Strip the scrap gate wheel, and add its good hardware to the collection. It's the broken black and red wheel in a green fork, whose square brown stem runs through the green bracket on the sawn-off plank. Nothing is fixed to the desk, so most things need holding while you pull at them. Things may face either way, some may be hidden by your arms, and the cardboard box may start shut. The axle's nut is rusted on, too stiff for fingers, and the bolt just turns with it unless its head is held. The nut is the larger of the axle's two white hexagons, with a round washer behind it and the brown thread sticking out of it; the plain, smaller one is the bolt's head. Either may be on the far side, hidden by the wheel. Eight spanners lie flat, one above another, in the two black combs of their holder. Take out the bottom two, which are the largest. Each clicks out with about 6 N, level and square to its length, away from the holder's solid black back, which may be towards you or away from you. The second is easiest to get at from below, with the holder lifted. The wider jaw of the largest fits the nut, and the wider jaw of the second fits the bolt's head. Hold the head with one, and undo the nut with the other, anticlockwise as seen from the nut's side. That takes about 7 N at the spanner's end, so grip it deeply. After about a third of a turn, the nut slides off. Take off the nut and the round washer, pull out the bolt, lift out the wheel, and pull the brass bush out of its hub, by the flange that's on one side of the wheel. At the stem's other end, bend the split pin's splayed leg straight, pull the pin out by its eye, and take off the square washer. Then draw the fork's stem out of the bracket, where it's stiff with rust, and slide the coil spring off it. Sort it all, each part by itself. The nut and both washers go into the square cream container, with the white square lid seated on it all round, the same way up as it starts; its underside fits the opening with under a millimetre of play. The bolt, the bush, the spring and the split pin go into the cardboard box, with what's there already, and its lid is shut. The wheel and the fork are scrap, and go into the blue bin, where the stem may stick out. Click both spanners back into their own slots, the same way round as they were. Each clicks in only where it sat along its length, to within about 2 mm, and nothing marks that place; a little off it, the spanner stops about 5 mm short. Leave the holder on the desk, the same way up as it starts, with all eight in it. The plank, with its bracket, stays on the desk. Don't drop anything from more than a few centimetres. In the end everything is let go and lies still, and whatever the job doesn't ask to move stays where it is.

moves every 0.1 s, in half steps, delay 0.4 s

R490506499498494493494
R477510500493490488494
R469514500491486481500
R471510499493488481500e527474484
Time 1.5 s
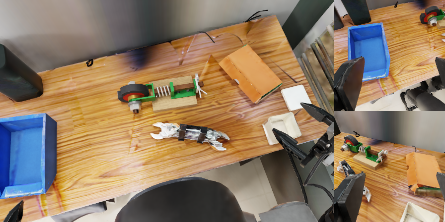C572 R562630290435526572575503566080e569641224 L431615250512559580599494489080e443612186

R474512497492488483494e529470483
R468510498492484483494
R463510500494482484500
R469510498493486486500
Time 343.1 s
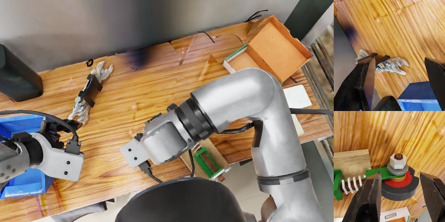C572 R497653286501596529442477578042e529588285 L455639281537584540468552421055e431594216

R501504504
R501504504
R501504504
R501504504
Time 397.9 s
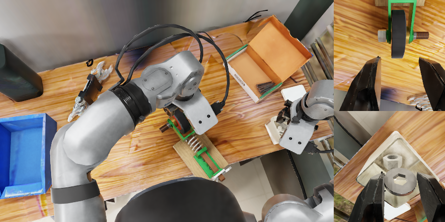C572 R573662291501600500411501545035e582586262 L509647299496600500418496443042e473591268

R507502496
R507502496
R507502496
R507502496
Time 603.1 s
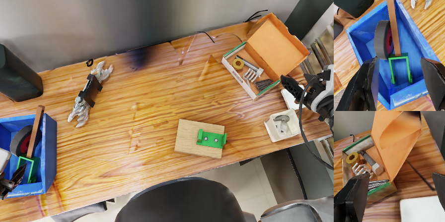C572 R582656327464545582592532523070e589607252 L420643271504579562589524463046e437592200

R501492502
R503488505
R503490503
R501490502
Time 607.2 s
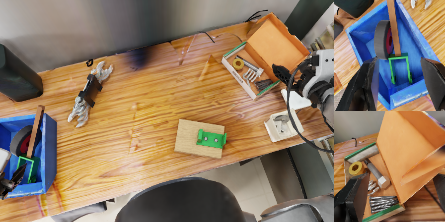C572 R576653333464549580593527525070e588610254 L420643271504579562589524463046e437592200

R470484490500490494500
R468490489498488493500
R468494487498488491500
R467500485497486489500
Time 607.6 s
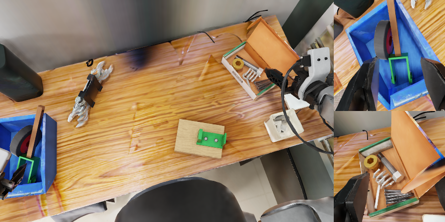C572 R570650329462553575592523531070e589604253 L420643271504579562589524463046e437592200

R468504481495486488500
R468506481495486488500
R477504486498492493500
R479512486496492493500
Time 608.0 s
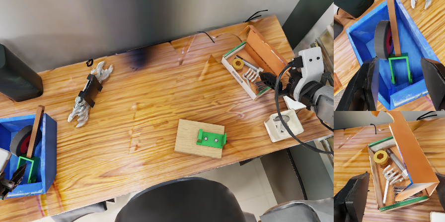C572 R565650327460557571591518536070e590602252 L420643271504579562589524463046e437592200

R481518487496490491500
R477520486495488488500
R479522484494488490500
R479522484494490492500
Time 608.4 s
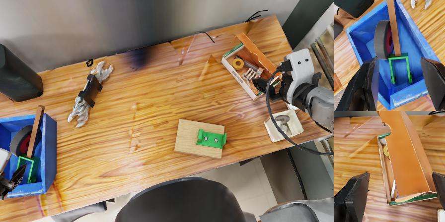C572 R561650324459562567590514542070e589600253 L420643271504579562589524463046e437592200

R483522487496492493500
R485518488496492493500
R486518490495494495500
R489518493497494497500
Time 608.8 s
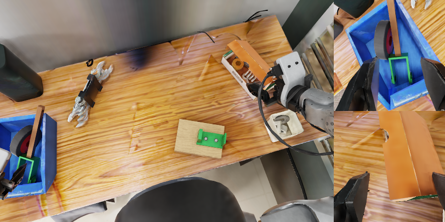C572 R557653322459566563588509547070e589600254 L420643271504579562589524463046e437592200

R489518493497494497500
R493518494497494497500
R493516494497496497500
R493516496499496498500
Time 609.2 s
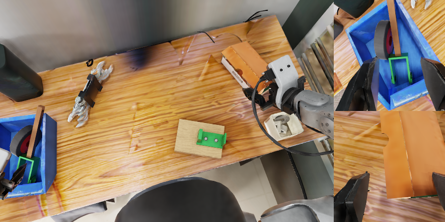C572 R555656321460569560586506551070e589601254 L420643271504579562589524463046e437592200

R495514497499496498500
R492514498499496498500
R494514498499496498500
R495514497497496497500
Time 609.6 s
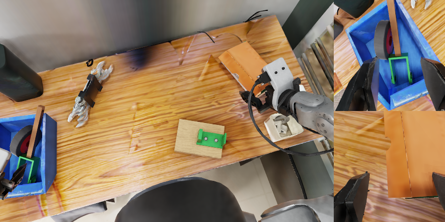C572 R554658320459571557584505554070e589603255 L420643271504579562589524463046e437592200

R495514497
R493512496499496498500
R493514496499496498500
R493514496
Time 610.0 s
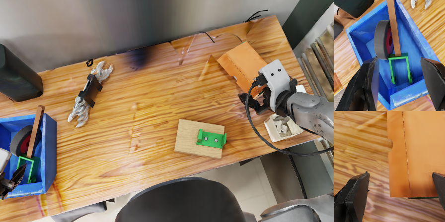C572 R553660319460573556583503555070e588604255 L420643271504579562589524463046e437592200

R493514496496498499500
R493512494
R496512493
R496512491
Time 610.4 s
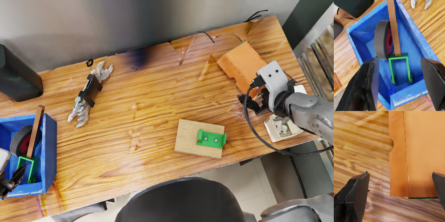C572 R553661319460573555582501557071e588605256 L420643271504579562589524463046e437592200

R496512493
R496512493
R496512491
R496512491
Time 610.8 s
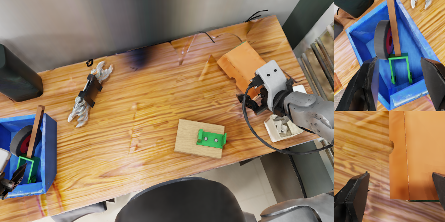C572 R553661320461574555582501557071e588605256 L420643271504579562589524463046e437592200

R494512490
R496512491
R496512491
R498512491
R496512491
R496512491
R498512491
R498512491
R498512491
R496512491
R496512491
R498512491
R498512491
R498512491
R496512491
R496512491
R496514491
R497518489
R497518489
R495520486
R496524484494498500500
R496524482494498500500
R497526481492498500500
R496530478491500502500
R497530479491500502500
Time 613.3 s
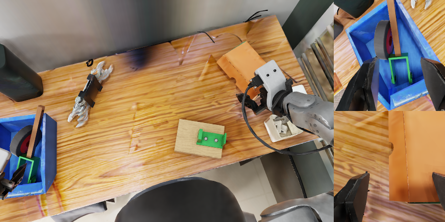C572 R553662320461573556582499557071e588606256 L420643271504579562589524463046e437592200

R500500500500500500500
R500500500500500500500
hold
hold
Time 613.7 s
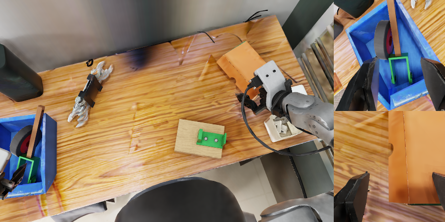C572 R552662321461572558582498558071e588607256 L420643271504579562589524463046e437592200

R501504498
R498486499500498492500
R496466501504496485500
R491466504508492469500
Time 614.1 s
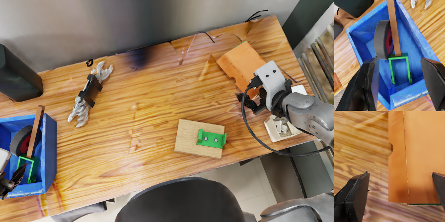C572 R552662321461571558582498558071e588606256 L420643271504579562589524463046e437592200

R482468514516490465500
R482484512515488459505
R492494508514488454505
R490496508514488454505
R492496508515488452500
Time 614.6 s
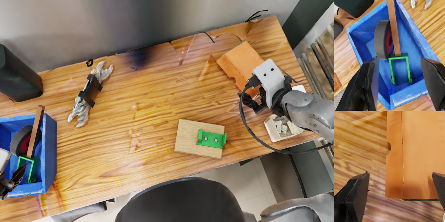C572 R552658321468575559579487560071e588603257 L420643271504579562589524463046e437592200

R492496506515488452500
R494496507515488452500
R494494509515488452500
R491492510517488453500
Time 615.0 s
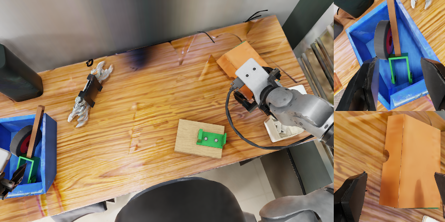C572 R550657323484576563569463562076e586605262 L420643271504579562589524463046e437592200

R493490511517488451500
R493488511517488451500
R493486512517488451500
R491486512517488453500e459508537
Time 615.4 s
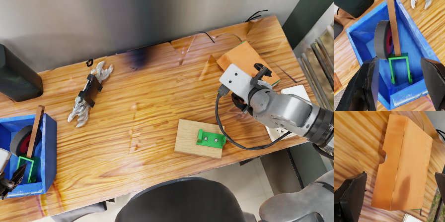C572 R548657324500573568551441563077e582609267 L420643271504579562589524463046e437592200

R493496511514490464500e469500529
R499510504506494477500
R496520501504496486500
R490512506505496491500
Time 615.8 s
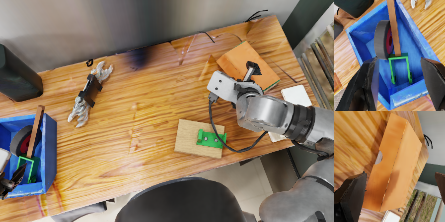C572 R546656325514565575528425560077e576613273 L420643271504579562589524463046e437592200

R492502508506496493500e489492511
R494500509505496497500e493486511
R491504504
R493510502
